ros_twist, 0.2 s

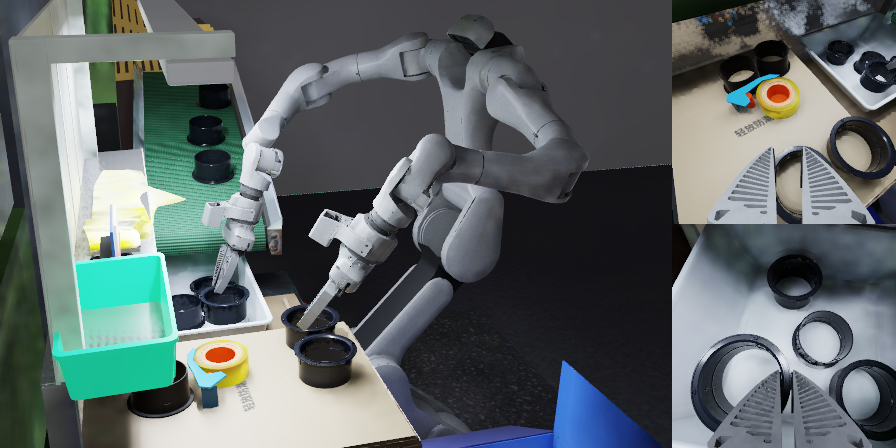R 622 -90 127, 37 4 -93, 11 -99 0, 13. L 546 416 269, 46 -32 -83, -56 -83 2, 35. Camera 944 1695 945, -31 -89 -34, -94 33 0

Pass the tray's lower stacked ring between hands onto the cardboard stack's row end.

right_twist: {linear: {x: 0.010, y: 0.013, z: 0.080}, angular: {x: 0.01, y: -0.01, z: 0.00}}
right_gripper: {position: 0.000}
left_twist: {linear: {x: 0.016, y: -0.092, z: 0.041}, angular: {x: 0.01, y: -0.03, z: 0.03}}
left_gripper: {position: 0.036}
